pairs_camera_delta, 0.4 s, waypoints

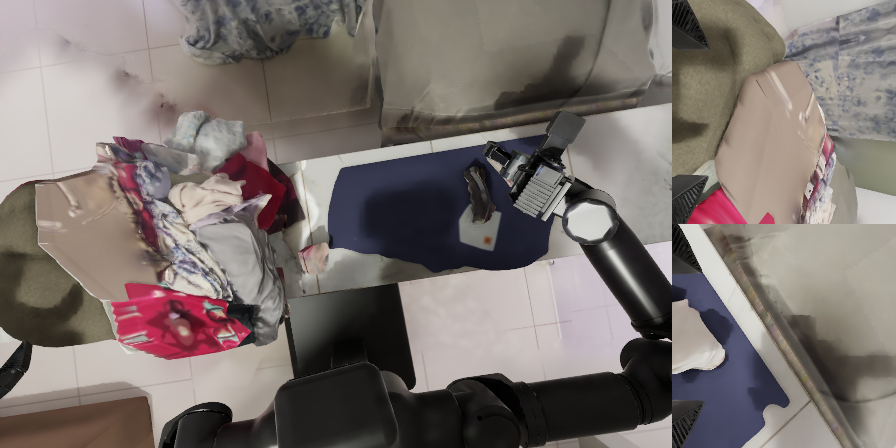R 410 -160 907, 21 -38 90, 91 42 -4, 103. L -574 174 682, 30 -74 60, 94 35 -3, 103. Camera 990, -2 -5 -100

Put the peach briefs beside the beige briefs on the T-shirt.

R: position x=-153 y=-19 z=-6 rotation rx=+4.3 ry=-3.3 rz=-26.8 grip=+1
